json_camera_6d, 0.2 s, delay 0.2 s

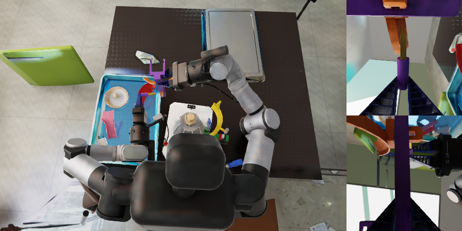R -62 -145 1028, -82 13 55, 2 98 -21, 22. L -157 -94 1144, 2 -95 31, 8 31 95, 17. Camera 1341, -1 -35 -94
{"right": {"position": [-0.062, -0.145, 1.028], "rotation": [0.565, 0.167, 0.808, 0.017, 0.977, -0.214], "gripper": 0.022}, "left": {"position": [-0.157, -0.094, 1.144], "rotation": [0.997, -0.006, -0.079, 0.078, 0.308, 0.948], "gripper": 0.017}}

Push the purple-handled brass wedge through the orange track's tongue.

{"right": {"position": [-0.066, -0.148, 1.027], "rotation": [0.544, 0.212, 0.812, -0.017, 0.970, -0.243], "gripper": 0.000}, "left": {"position": [-0.155, -0.097, 1.137], "rotation": [0.997, -0.014, -0.070, 0.071, 0.249, 0.966], "gripper": 0.000}}
